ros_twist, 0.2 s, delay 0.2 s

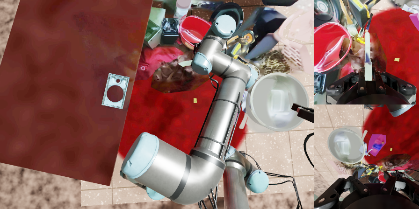R 372 -310 412, 47 0 -88, 0 100 0, 87. L 650 6 165, 0 2 -100, -99 -14 0, 27. Camera 373 246 896, 6 -2 -100, -5 -100 1

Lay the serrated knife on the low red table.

right_twist: {linear: {x: 0.000, y: 0.000, z: 0.000}, angular: {x: 0.00, y: 0.00, z: 0.00}}
right_gripper: {position: 0.087}
left_twist: {linear: {x: 0.010, y: 0.202, z: 0.125}, angular: {x: 0.00, y: 0.00, z: 0.68}}
left_gripper: {position: 0.000}
